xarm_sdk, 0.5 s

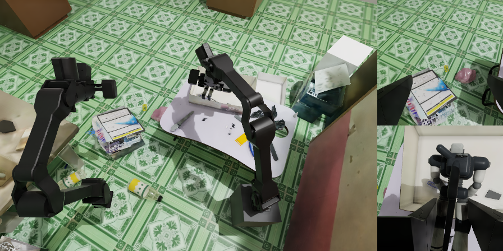R 471 -117 146, 44 -1 -90, -21 -97 -9, 29. L 350 311 277, 77 1 -64, 0 -100 0, 86. Camera -145 -40 837, 51 2 -86, 2 -100 -1
right.set_servo_cartesian([470.9, -116.9, 145.7, -174.5, -25.7, -14.4])
right.set_gripper_position(289)
left.set_servo_cartesian([349.9, 310.8, 277.4, -179.7, -50.1, 0.0])
left.set_gripper_position(850)

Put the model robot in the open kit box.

right.set_servo_cartesian([545.4, -153.0, 63.6, -176.8, -26.4, -9.0])
right.set_gripper_position(185)
